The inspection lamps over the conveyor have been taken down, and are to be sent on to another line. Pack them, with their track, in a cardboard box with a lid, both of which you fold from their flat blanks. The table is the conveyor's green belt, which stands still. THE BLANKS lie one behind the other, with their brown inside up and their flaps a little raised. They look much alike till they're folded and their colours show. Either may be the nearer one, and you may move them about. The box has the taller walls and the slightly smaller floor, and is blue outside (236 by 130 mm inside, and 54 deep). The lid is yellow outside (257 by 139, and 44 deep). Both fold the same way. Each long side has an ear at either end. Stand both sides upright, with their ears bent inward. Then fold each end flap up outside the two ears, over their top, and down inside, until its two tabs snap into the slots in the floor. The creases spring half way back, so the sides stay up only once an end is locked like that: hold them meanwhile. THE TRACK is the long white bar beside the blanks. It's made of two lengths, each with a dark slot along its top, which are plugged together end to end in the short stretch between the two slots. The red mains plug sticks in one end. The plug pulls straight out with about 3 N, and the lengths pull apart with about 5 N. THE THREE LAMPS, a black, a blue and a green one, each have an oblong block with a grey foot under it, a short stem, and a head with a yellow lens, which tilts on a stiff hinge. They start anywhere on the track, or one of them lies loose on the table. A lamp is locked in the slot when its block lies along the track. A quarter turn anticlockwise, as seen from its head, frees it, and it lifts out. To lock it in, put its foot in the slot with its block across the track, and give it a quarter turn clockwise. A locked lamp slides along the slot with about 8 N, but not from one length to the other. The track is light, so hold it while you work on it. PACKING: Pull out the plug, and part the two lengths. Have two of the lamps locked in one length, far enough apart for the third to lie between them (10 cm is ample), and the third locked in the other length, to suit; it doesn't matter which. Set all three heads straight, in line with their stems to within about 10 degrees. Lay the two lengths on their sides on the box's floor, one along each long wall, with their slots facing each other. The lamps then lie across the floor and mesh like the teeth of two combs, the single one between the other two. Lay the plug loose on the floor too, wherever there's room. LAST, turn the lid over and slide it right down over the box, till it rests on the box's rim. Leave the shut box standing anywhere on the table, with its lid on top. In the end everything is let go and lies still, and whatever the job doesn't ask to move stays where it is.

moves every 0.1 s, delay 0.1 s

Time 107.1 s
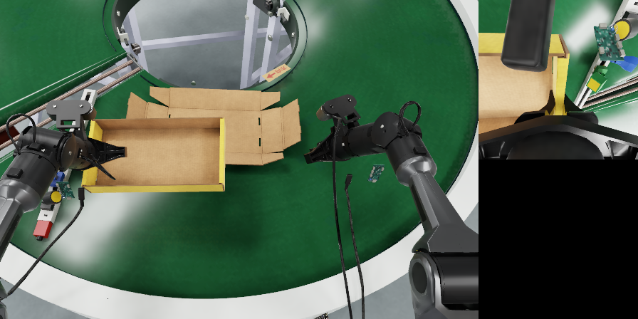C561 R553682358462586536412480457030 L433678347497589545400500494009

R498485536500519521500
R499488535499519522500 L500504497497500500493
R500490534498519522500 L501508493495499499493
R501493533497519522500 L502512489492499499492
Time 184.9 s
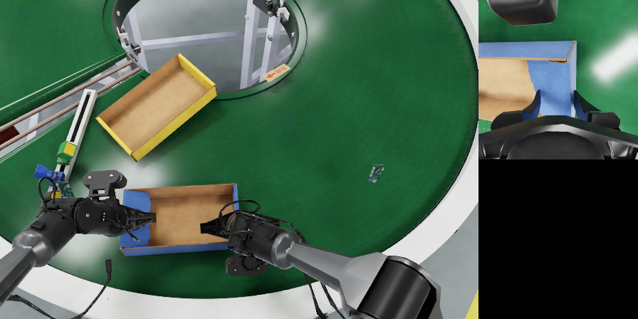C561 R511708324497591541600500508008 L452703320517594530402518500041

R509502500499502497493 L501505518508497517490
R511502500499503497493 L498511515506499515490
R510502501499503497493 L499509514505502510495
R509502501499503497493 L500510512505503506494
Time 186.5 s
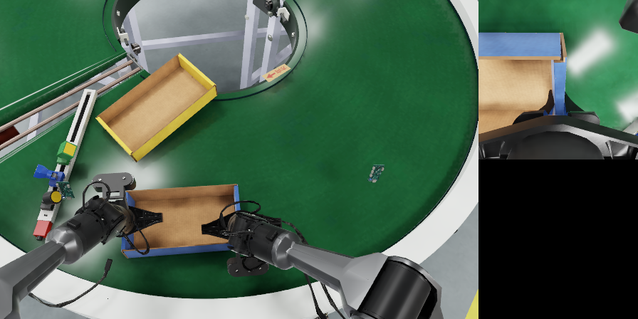C561 R512708324498591541600498509008 L449709322498595532401501490011

R505502500 L505501508504507501491
R505502501 L506501508504507505491
R505502501 L506501508504507508491
R505502501 L506501507503507511491
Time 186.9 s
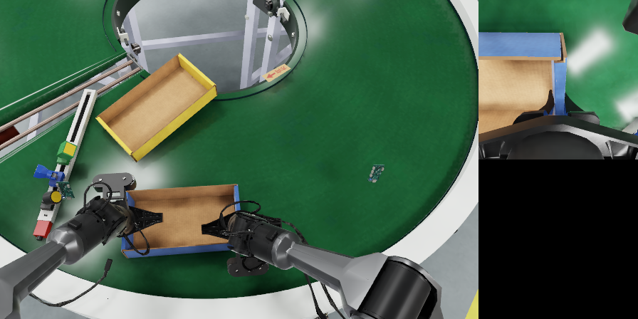C561 R512708324498591541600498509008 L449709322495594533401498489010

R505502501 L507501507502507512491
R505502500 L507501507502508509491
R504502501 L507501507503508506492
R503502501 L506501507503509497492
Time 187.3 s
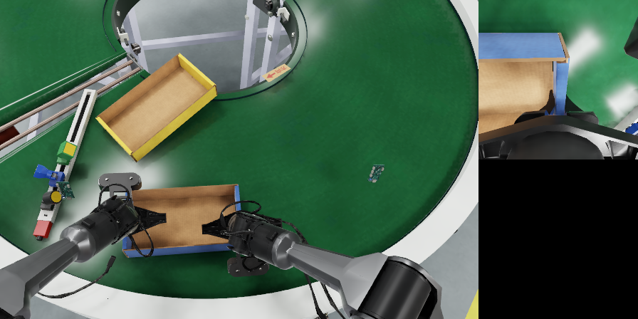C561 R513708324498591540600498509008 L449709323487594532401491488009

R503502501 L505501508504509490492
R503502501 L504498509505510491518
R503502501 L503496509505509495518
R503502501 L501494509505507499513
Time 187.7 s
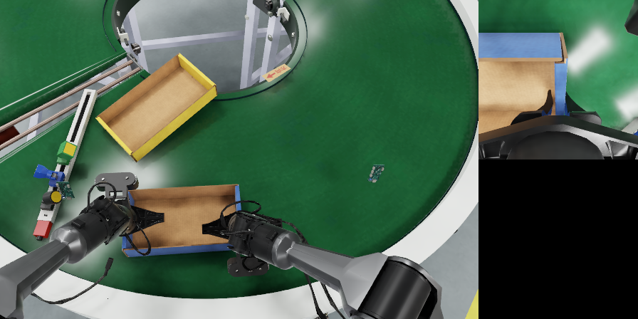C561 R513708324499592540600498508008 L450709323498594533400500494025

R503502501 L499493509504504500500
R503501501 L499494508504503500500
R503501501 L500495507504503500500
R502501500 L500495507504502500500
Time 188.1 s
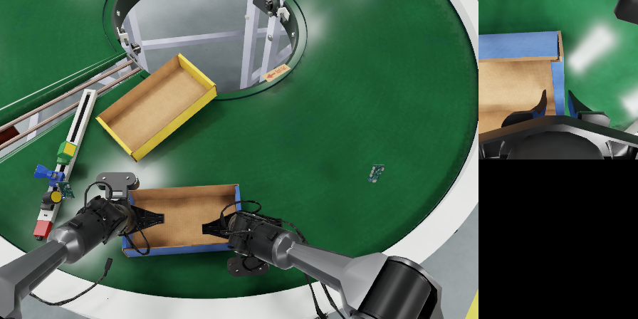C561 R513708324499592540600498508008 L450709323499594534400500496026

R502501500 L500495508504502500500
R502501500 L500495507504502500500
R502501500 L500495507504502500500
R502501500 L500495507504502500500
R502501500 L500495507504502500500
R502501500 L500496507504502500500
R502501500 L500496507504502500500
R502501500 L500498505503502501500
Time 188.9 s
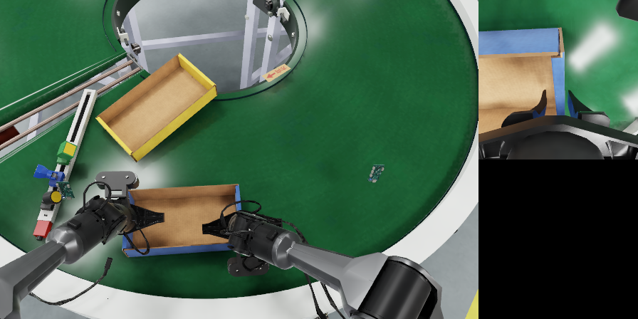C561 R513708324499592540600498508008 L450708324499593536400501496026

R502501500 L499498503
L499499503
L500499502
L500499502
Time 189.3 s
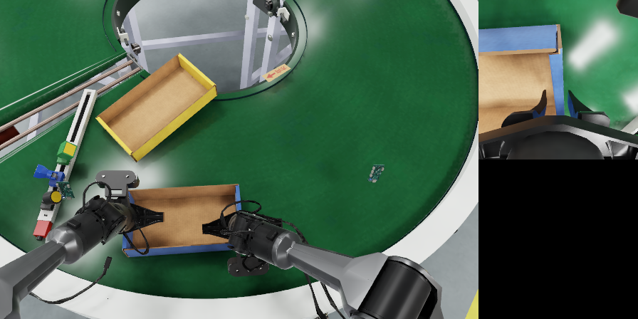C561 R513708324499592540600498508008 L450708325499593536400500497026

L500499502
L500499502
L500499502
L500499502
L500499502
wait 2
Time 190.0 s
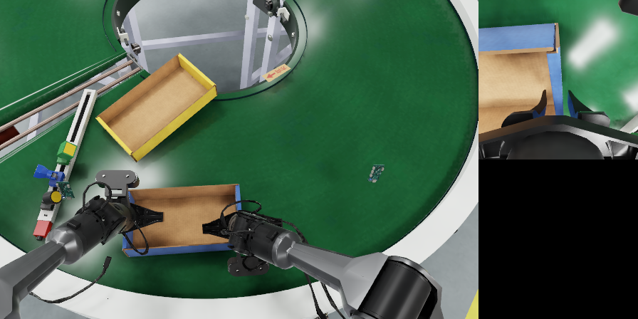C561 R513708324499592540600498508008 L450708325499593537400500498026

hold
hold
R494495500501500502523 L499492495499500500500
R488488500503499504523 L498484491
R488489500503499505515 L498478488
